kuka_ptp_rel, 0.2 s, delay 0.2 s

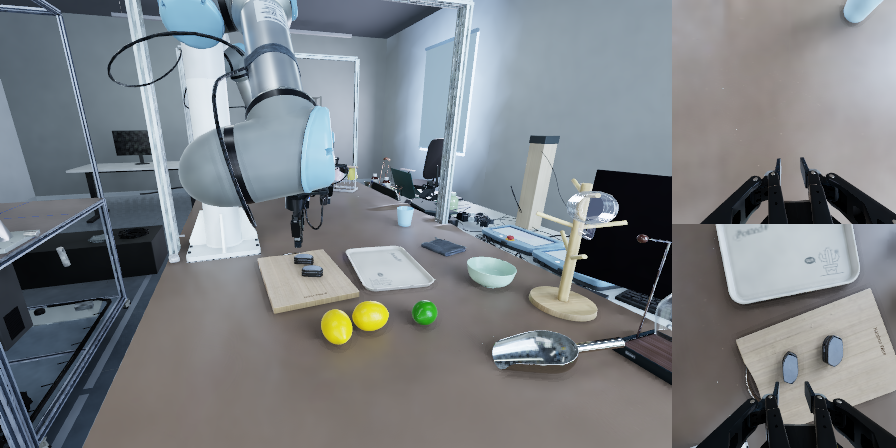R joints 16 -91 126 -82 101 97, 230 -294 95, 0 0 -100, -32 -95 0, 42. L joints -38 -123 -97 -90 -115 -61, 469 191 103, 0 0 -100, -1 -100 0, 33. Camera 49 -1247 464, 29 91 -31, 95 -31 0

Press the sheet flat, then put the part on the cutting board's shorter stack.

END
